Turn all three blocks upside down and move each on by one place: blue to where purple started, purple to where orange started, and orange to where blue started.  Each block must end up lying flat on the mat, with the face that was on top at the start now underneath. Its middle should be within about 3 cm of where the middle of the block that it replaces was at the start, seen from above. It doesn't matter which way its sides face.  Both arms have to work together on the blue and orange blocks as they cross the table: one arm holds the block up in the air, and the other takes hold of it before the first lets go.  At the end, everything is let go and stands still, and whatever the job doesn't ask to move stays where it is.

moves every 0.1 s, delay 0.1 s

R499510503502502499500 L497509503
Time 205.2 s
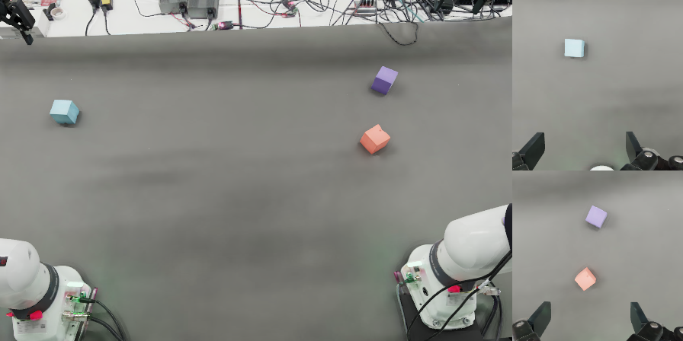C563 R615646427497600501600503492085e624588308 L354652407495599489600506505086e361587296

R498520507504503498500 L494518506501501500500
R497533511506505497500 L490530511
R496542511508507496500 L487538513502502499500
R496544510508508495500 L485540514502502499500
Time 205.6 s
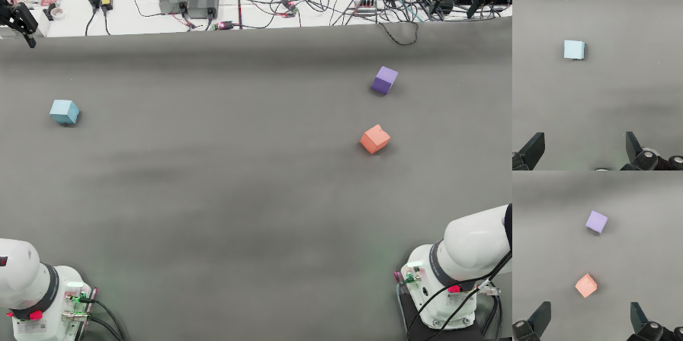C563 R615653431497600505599503489085e624588308 L353657408495599489600505505086e361588297

R496544508509508494500 L485541514502503499500
R496542508509508494500 L485541514502503499500
R496541508510508494500 L485541514502503498500
R498527503508506495500 L489528510502503499500
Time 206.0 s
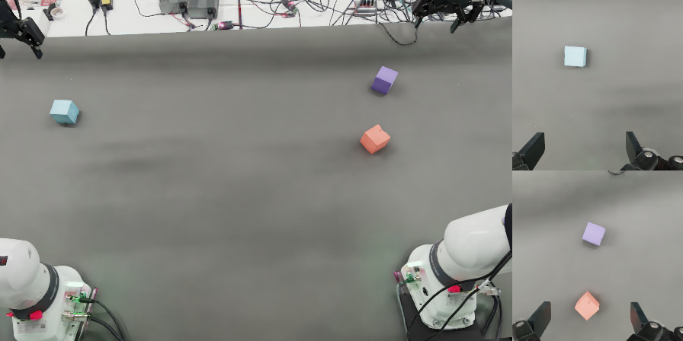C563 R613667435501599513598501482085e624588308 L349670412496599490600505504086e360588300

R498528504508506495500 L489528510502503498500
R498530506508507495500 L490530512503503498500
R497536509509508495500 L488535514503503498500
R497528506507506496500 L491527510502502498500
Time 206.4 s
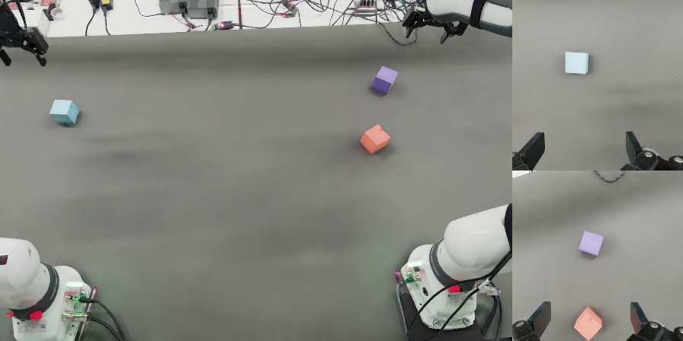C563 R612677438505598521597500476085e623588308 L345680416496600492600505503086e359589304

R496531509507506496500 L491530511502502498500
R497533512508506495500 L491532512502502498500
R496539515509507495500 L489536514503503497500
R496531511507505496500 L492528511502503497500
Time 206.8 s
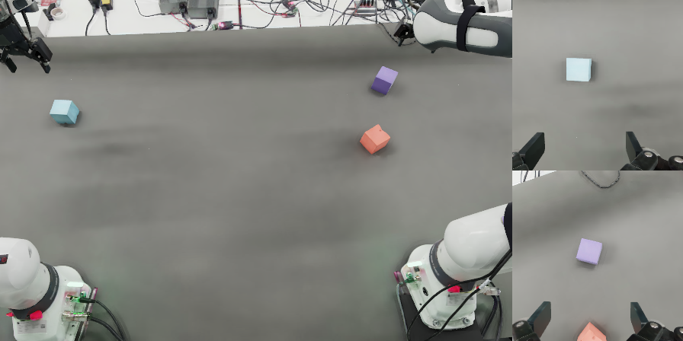C563 R611687440510596528595499470085e623588310 L342690419496600493600504502086e358591308

R496533511507506497500 L491530511502502497500
R497534514508506496500 L491531513502502497500
R497539516509508496500 L490536515503502497500
R496530512507506497500 L493527511502502497500
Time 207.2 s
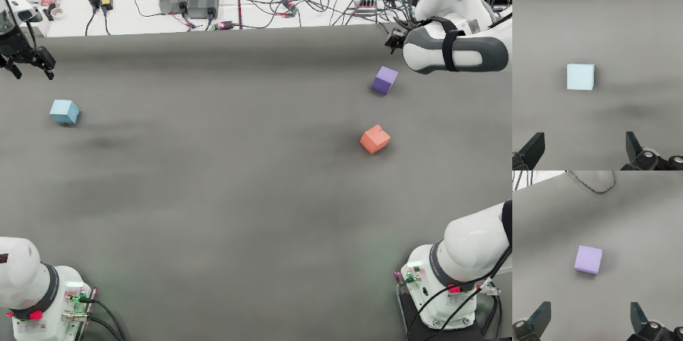C563 R610698444515593534593498464085e622590316 L339699422496600494600504501086e357593313

R496533512506505498500 L493530511502502497500
R497534515507505497500 L492532513503503497500
R497538517509506497500 L491536515503503497500
R498530514507505498500 L493528511502502498500
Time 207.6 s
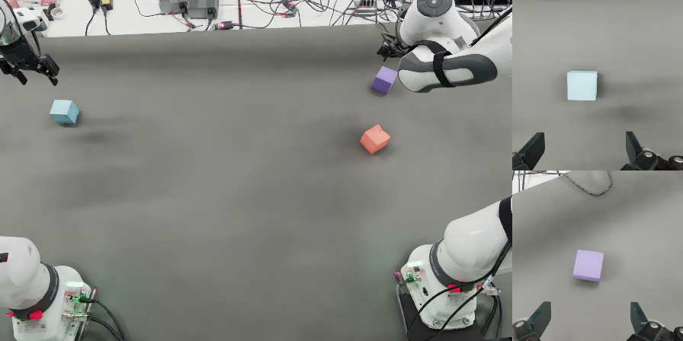C563 R609709446520590539591497459085e621592324 L336709425497600496600503499086e355596318

R498533516506505498500 L493531511502502498500
R499533520507505497500 L493532512503502498500
R498537524509506497500 L491536514503502497500
R497528521507504498500 L493528511502502497500
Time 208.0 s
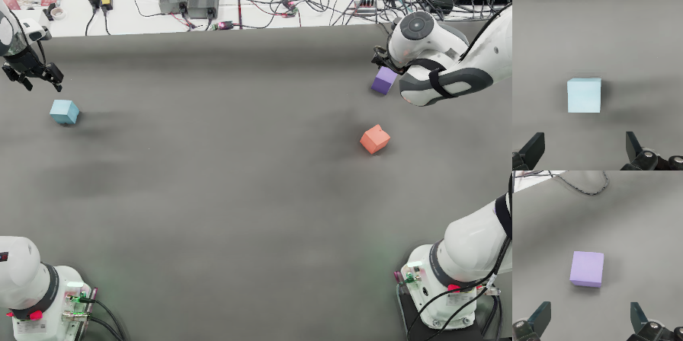C563 R609720449525587543589498454085e619595332 L333719427497600497600503498086e354599324

R498529521506504499500 L493528509502502497500
R500525522505503498500 L495525510502502498500
R502522522505503498500 L496522511502501498500
R501521520505502498500 L497520510
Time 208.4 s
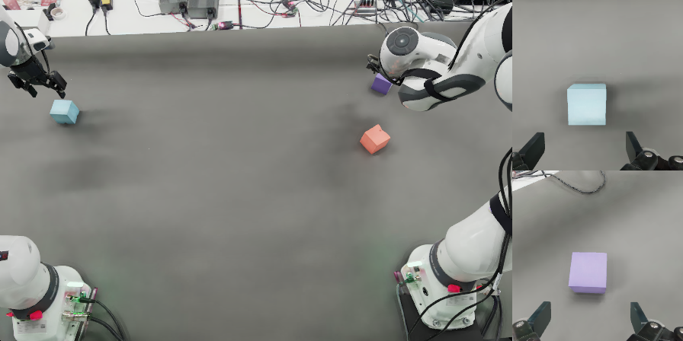C563 R608730452528585545586498450085e616600340 L331729428498600498600502498086e352602328

R500518518505501499500 L497517510502501498500
R500513515504501499500 L498512510502502498500
R500509514504500499500 L498509509502502498500
R501506513503500499500 L499507509
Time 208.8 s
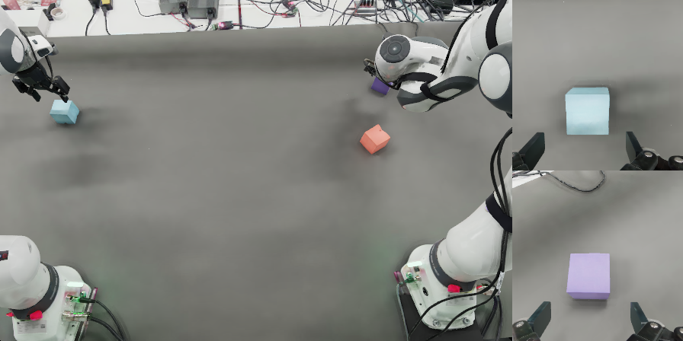C563 R609736455530583546585499448085e614604345 L330735429498600498600502497086e352604331

R501505513503500500500 L500507508
R501506512 L500507508
R501507512 L500508508
R501507511 L500507508
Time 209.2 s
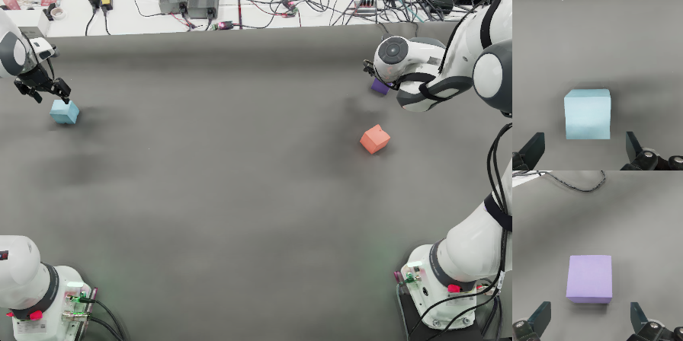C563 R609738457530583547585499448085e614606348 L330737429498600498600502497086e351606333

R501504510 L500505508
R500501509 L500502508
R499499508 L500500508
R499498507 L500499507
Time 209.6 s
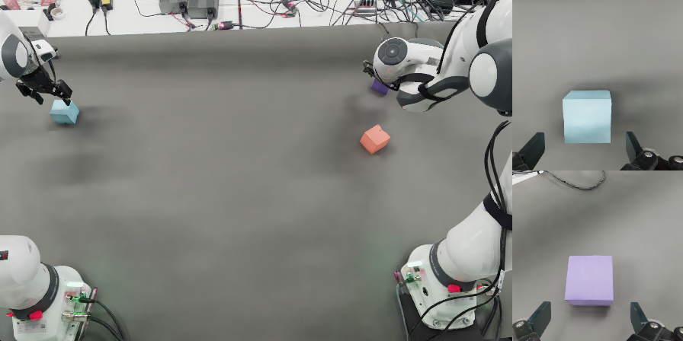C563 R610740458530583547585499448085e613607349 L330739429498600498600502497086e351606334

R499498506 L500499507
R499498506 L500499506
R499499505 L500500505
R500500504 L500500505
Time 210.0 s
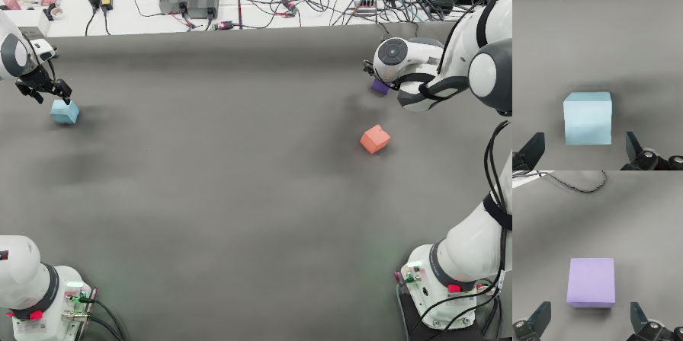C563 R610739459530583548585500448085e613607349 L330738430499600499600501497086e351606334

R499500503 L501500504
R500500502 L501500504
R500500502 L501500504
L501500504
L501500504
L500500504
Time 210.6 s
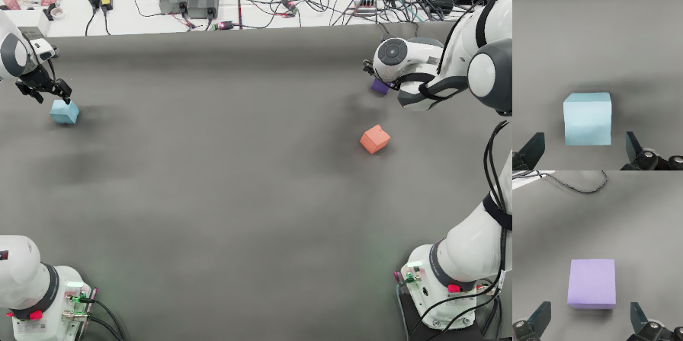C563 R610739459530582548585500448085e613607349 L330738430499600499600501496086e351607334

L500501503
hold
hold
hold
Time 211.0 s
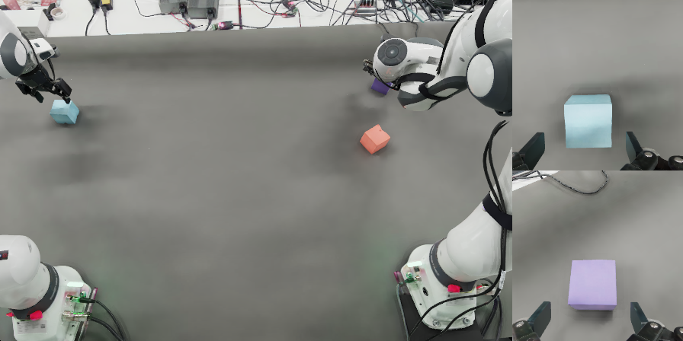C563 R610739459530582549585500448085e613608350 L330739431500600499600500496086e351607334

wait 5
R503505504 L501507500
R506511508 L501515501
R509517512 L501523501
R509521513 L501526501
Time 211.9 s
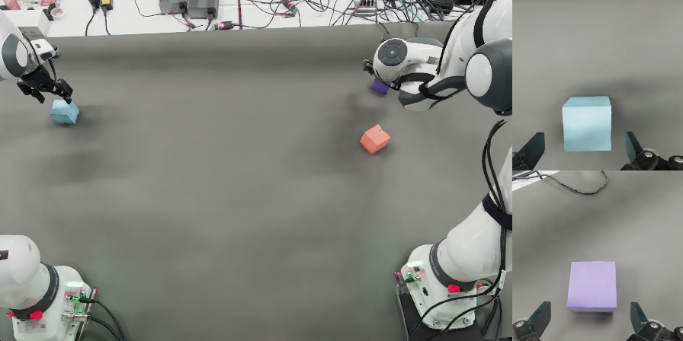C563 R611740460530582549585500448085e613609351 L330740431500600500600500496086e351608335

R508521513 L500524500
R506518512 L500520501
R505514511 L500514501
R504509508 L500508501
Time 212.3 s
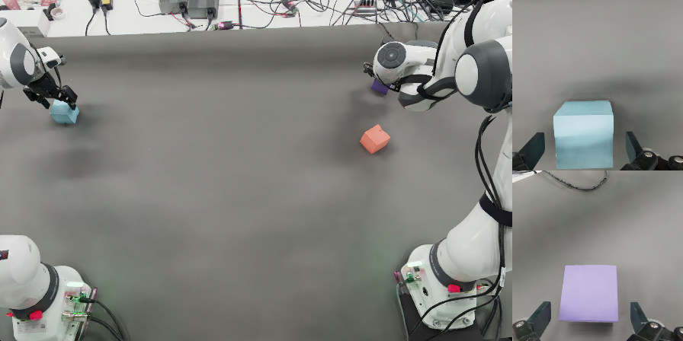C563 R613746463530582549585499448085e612613355 L330748431500600499600500496086e350611338

R504507507 L500506501
R504506506 L500506501
R505506506 L500507500
R505508506 L500509500
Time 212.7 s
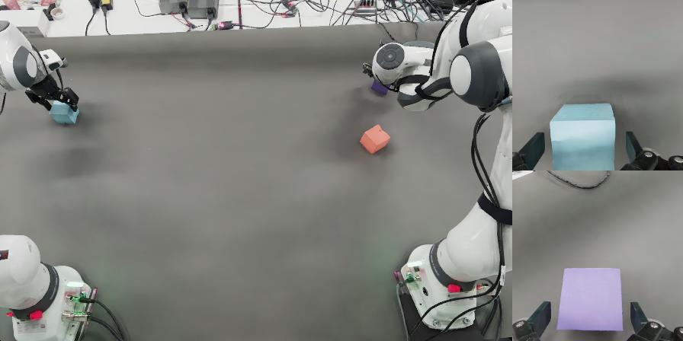C563 R613748465530582549585499448085e611615357 L330750431500600500600500496086e350612340

R505507505 L500508500
R504505504500501501460 L500506500500500500460
R503503503500501501460 L500503500500500500460
R503501502500501501460 L501500501500500500460
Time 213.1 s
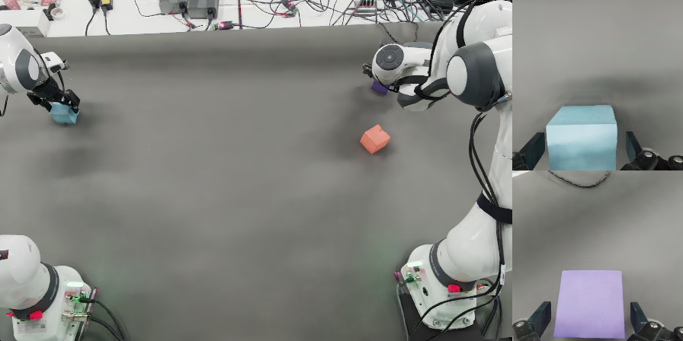C563 R614750466530582549585499448078e611617358 L330753431500600499600500496078e349613340

R502500501500501501460 L501499500500500500460
R503500500500501501460 L501499500500500500460
R502501500500501501460 L501499499500500500460
R502501500500500501460 L500499499500500500460
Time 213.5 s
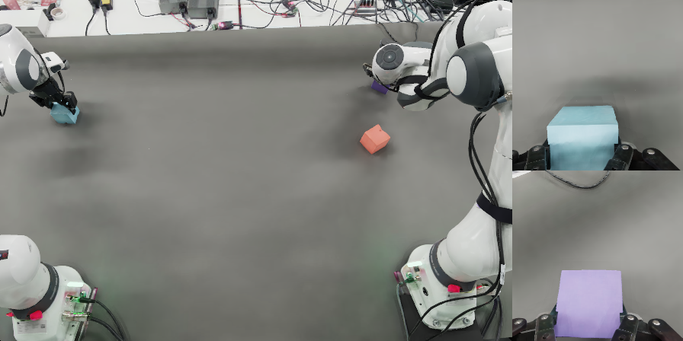C563 R614750467530582549585500448055e611617359 L330753432500600500600500496055e349614341

R501501500500500500460 L500499499500500500460
L500499499
L501499499
L501499499
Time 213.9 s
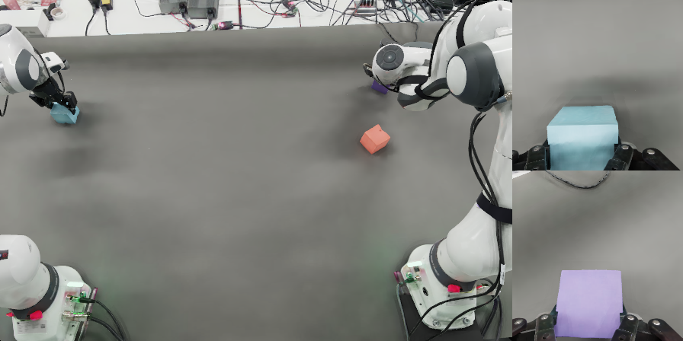C563 R614750467531582549585500448055e611617359 L330753432500600500600500496055e349614341

hold
hold
hold
hold
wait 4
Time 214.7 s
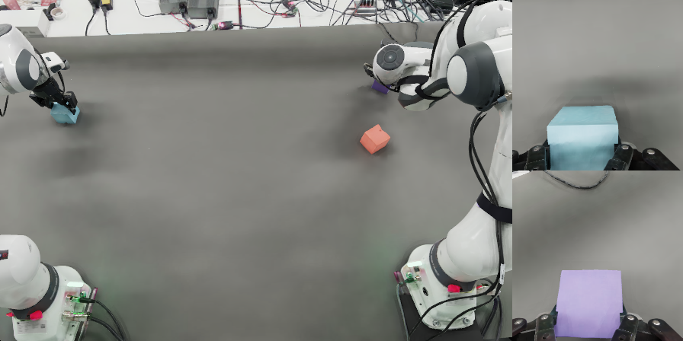C563 R614750467531582549585500447055e612617359 L330753432500600500600500496055e349614341

hold
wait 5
R501490499 L500488499
R501481499 L500476499
R495465494496501503490 L514458497502501497490
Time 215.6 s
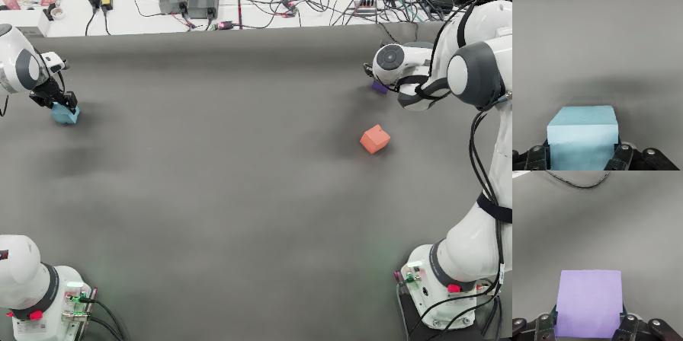C563 R614750467530582549585500448055e612617358 L330752432500600500600500496055e350613340

R489451487493502506490 L527443494503503493490
R485453479489502508490 L539445488503505491490
R484462470488502509490 L543454482503506490490
R484474464487502509490 L542465479503506489490
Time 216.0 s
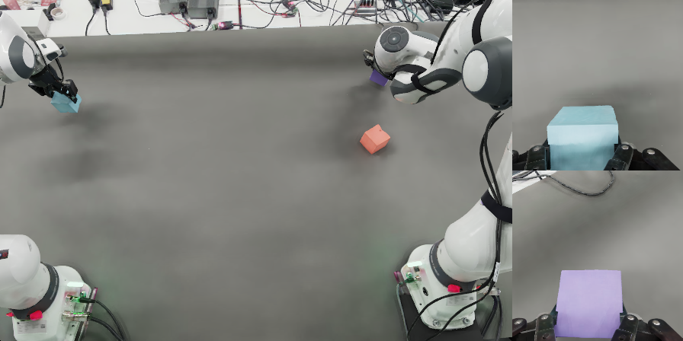C563 R610740468526586545584503446055e616612355 L338739435506600505600494493055e351607335

R488485467489501507490 L531478480502505492490
R487491469488501507490 L530484482503505492490
R486494470488501508490 L533486485504505491490
R483494469487501510490 L539485487505505490490
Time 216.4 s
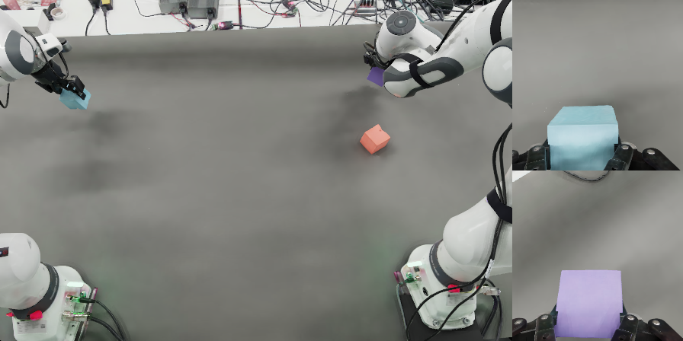C563 R605736463520591536583504444055e620608351 L350732432517598509598484487055e352602328

R487494473489501508490 L531487488504504492490
R487494472489501508490 L532486488505504492490
R485494471489501508490 L534485488505505491490
R482494470487501510490 L539485488506506490490
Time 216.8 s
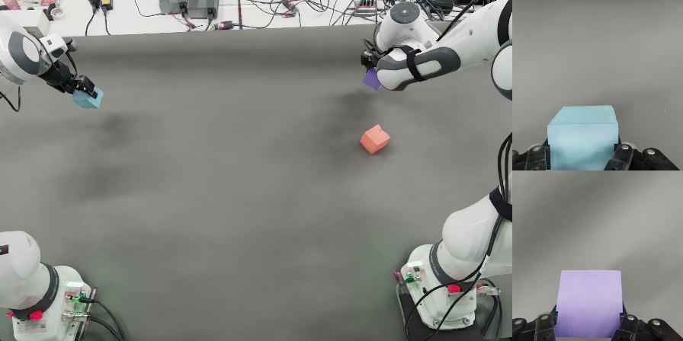C563 R601736458513596526582505442055e622607350 L362729430528595513595475481055e353599325

R485494473489501508490 L530487489505504493490
R485494474489501508490 L531487489505504493490
R484494475489501509490 L534487489506505492490
R481494474488501511490 L539485489506506490490
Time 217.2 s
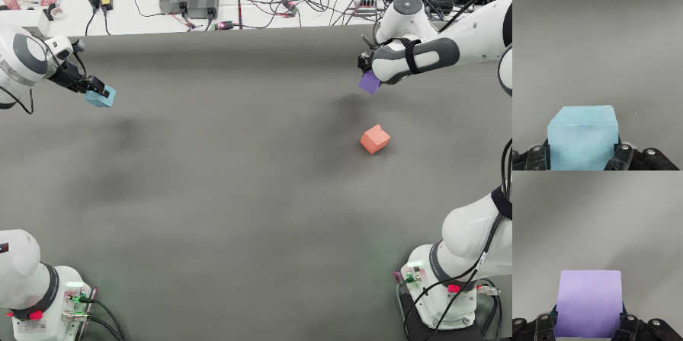C563 R596736453507598517580505440055e624606349 L374726429538591517591467474055e354598322

R484494478490500509490 L530488490505504493490
R484493479490500509490 L531487490505504493490
R482494478489500510490 L534486490506505492490
R478494476488501511490 L539485489506506490490
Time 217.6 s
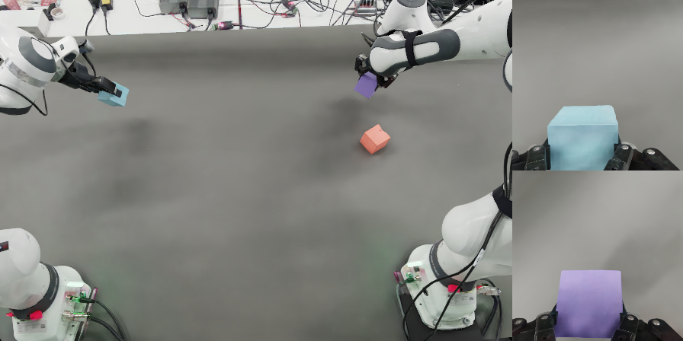C563 R592735448499600507578505438055e625606349 L386723428547586520586460468055e355597321

R481495480490500510490 L530487490505504492490
R480496481490500510490 L531487490505504492490
R479497480489500511490 L534485490505505491490
R476498478488501513490 L540484490506506490490
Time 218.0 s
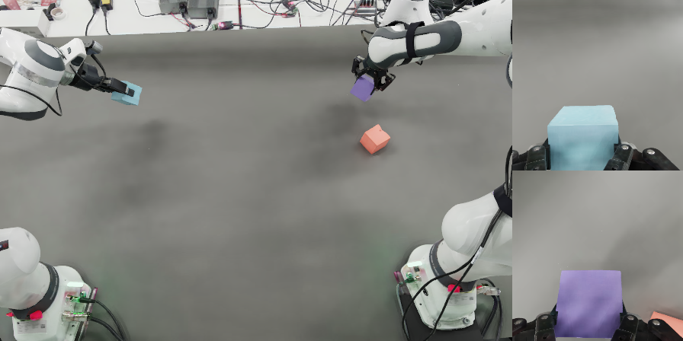C563 R588734443493600498577505436055e626606349 L398720427557579523580454461055e356596320

R479499483490500512490 L532486490504505492490
R478499483490500512490 L534485490504505491490
R476500482489501513490 L536484490505506490490
R473500481487501514490 L542483489506507488490
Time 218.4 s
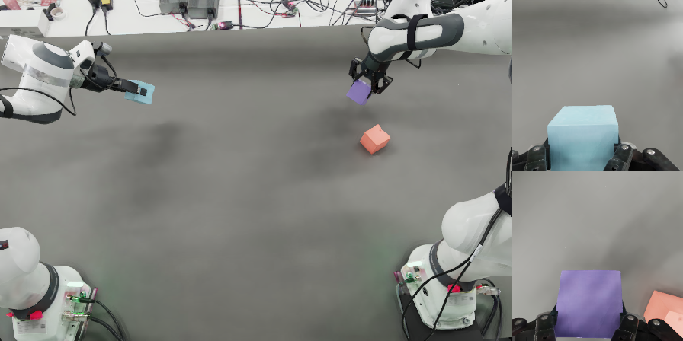C563 R583734438485598489575504434055e627606349 L409717426564572525574450454055e357596320

R476499484490500512490 L534486490504506490490
R476499485490500513490 L535486491504506490490
R474498483489501514490 L538486492504506489490
R472498481488501515490 L544485493505507487490
